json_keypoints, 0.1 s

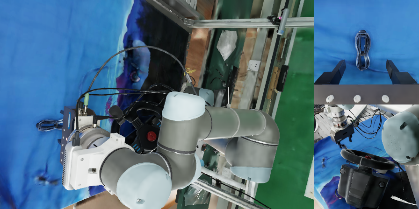R 671 116 49, -16 -1 -99, 3 -100 0, 75. Camera 989 -45 577, -81 10 -58, -59 -18 79
{"arm": {"points": [690.3, 116.2, 167.3, 669.8, 163.3, 48.8, 672.8, 67.9, 48.8]}}

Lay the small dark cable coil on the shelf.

{"arm": {"points": [690.8, 118.3, 161.4, 669.9, 165.9, 42.9, 672.9, 69.5, 42.9]}}
